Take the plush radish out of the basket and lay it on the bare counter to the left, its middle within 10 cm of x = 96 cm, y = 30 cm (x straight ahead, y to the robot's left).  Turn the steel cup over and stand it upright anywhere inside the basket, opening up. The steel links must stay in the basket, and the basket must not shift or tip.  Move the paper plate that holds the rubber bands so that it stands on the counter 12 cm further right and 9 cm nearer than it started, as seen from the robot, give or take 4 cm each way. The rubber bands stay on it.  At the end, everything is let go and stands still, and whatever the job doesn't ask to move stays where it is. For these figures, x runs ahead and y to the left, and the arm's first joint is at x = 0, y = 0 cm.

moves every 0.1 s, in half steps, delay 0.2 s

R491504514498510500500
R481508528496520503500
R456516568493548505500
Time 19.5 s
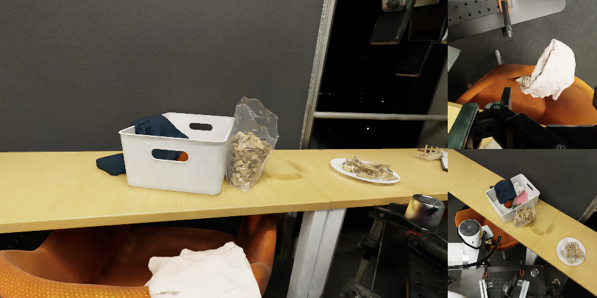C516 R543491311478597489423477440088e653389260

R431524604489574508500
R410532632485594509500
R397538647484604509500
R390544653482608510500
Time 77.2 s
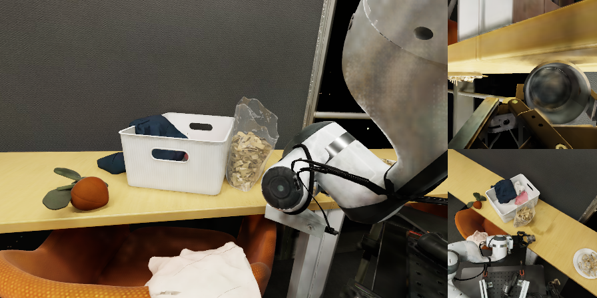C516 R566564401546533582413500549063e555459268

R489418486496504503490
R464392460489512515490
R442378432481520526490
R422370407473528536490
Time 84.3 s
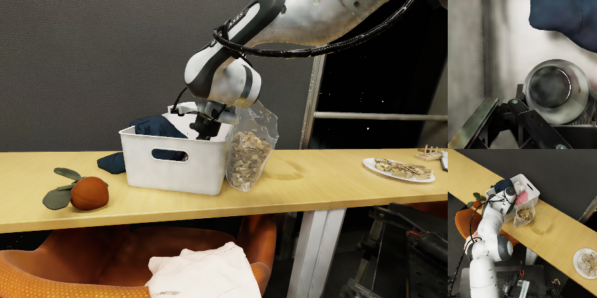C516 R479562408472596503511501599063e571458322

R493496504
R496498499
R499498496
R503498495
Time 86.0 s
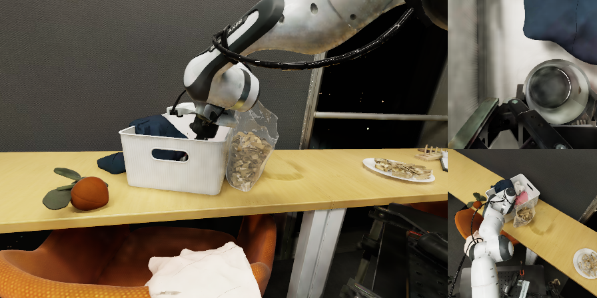C516 R476563410469595504510500599063e571462323

R504498499500500500515
R504496499500500500515
R502498500500500500515
R502498500500500500510
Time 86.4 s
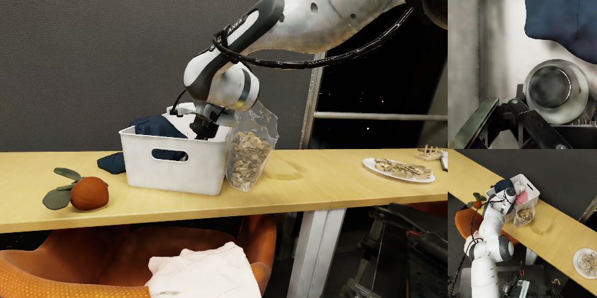C516 R477563409470595503510500600065e571462323

R504492497
R505484497
R509458496
R511434496
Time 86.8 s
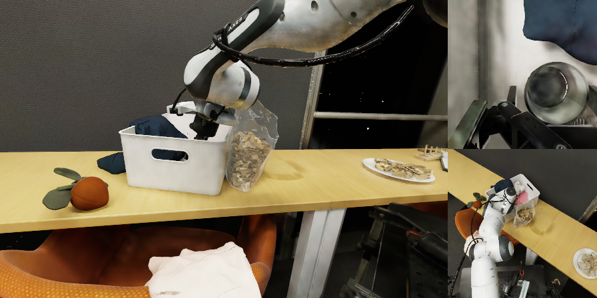C516 R477562410469595503510500599078e571461323

R519400492
R526376489
R534356485
R541344480
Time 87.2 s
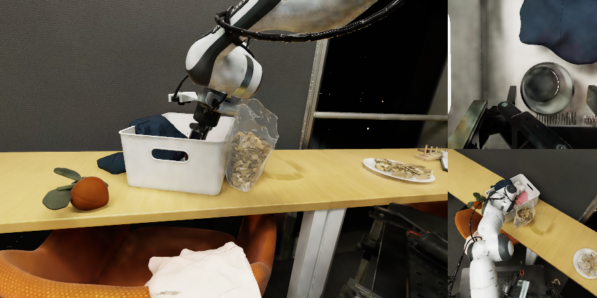C516 R477550411468595504511500599078e572451322

R547344478
R551346478
R547366478
R543386481
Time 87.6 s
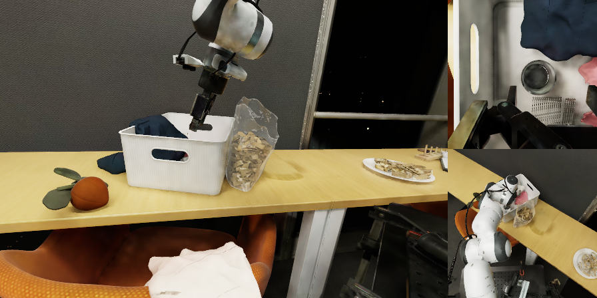C516 R480529411467595503510500599078e575437319

R533422483
R524452489
R515482493
R509498496503502495500
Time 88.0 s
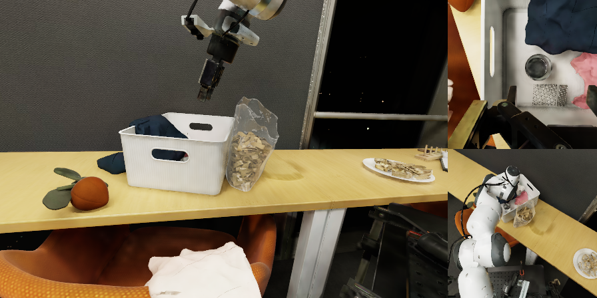C516 R486509408467594502509501600078e579424315

R504506499503502495500
R502506502503502495500
R501504504505502495500
R501502506505502495500
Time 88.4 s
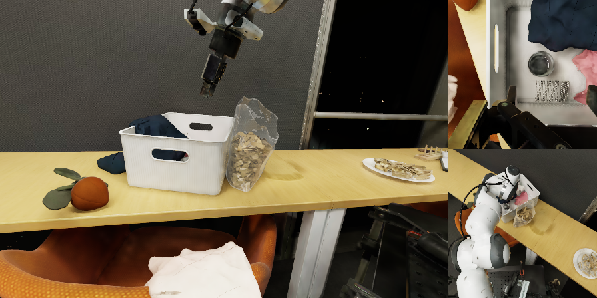C516 R487509407468595501509502600078e580422314

R499502506
R497502505
R497502505
R497502507
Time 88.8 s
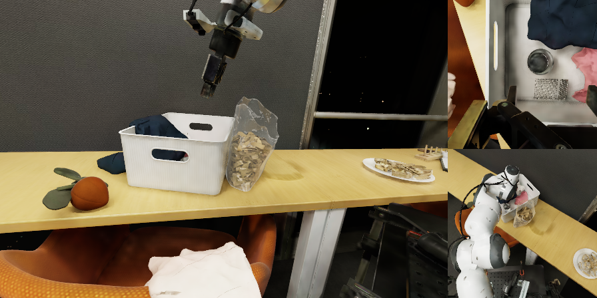C516 R487509407469595502509501600078e580422314

R497502507
R497502507
R497502507
R495502505
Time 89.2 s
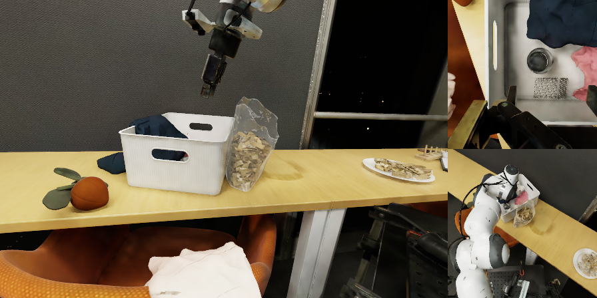C516 R488509407470595503510501599078e580422313

R495502505
R497502505
R496502503
R496502503
hold
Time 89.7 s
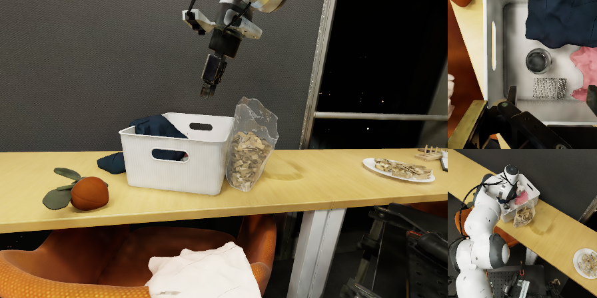C516 R487509408470595503510500599078e580422313

hold
hold
hold
hold
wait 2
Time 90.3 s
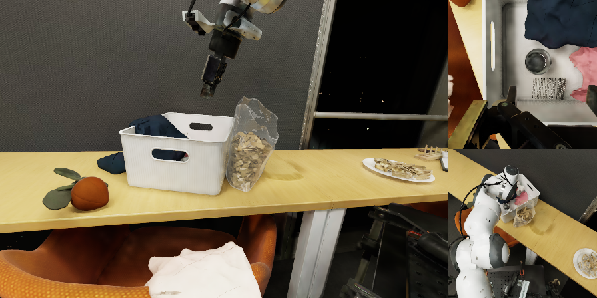C516 R487509408470595503510500599078e580423313

hold
hold
hold
hold
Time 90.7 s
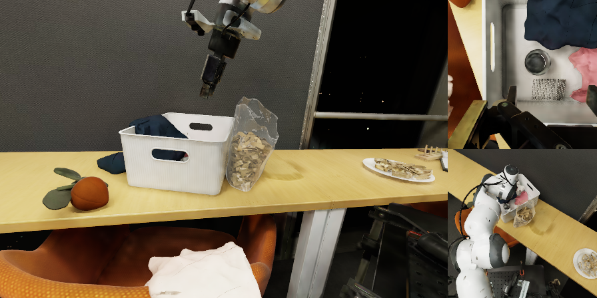C516 R487509408470595504510499599078e580423314

hold
hold
hold
hold
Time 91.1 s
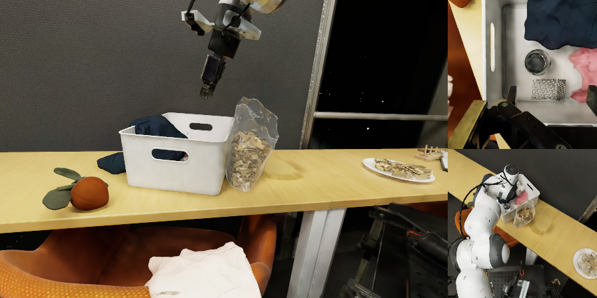C516 R487509408470595504510499599078e580423314

hold
hold
hold
hold
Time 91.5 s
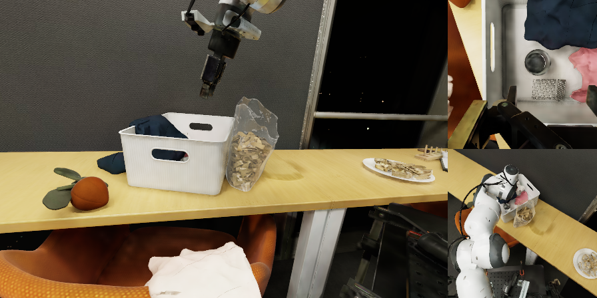C516 R487509408470595504510499599078e580423314

hold
hold
hold
hold
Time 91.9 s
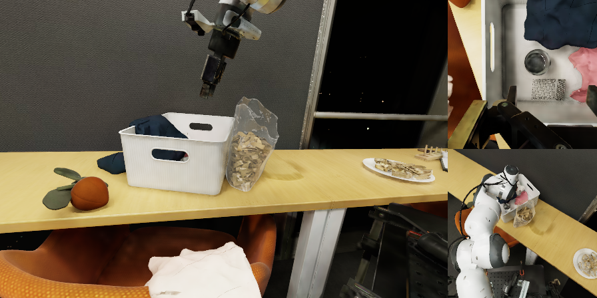C516 R487509408470595504510499599078e580423314

done
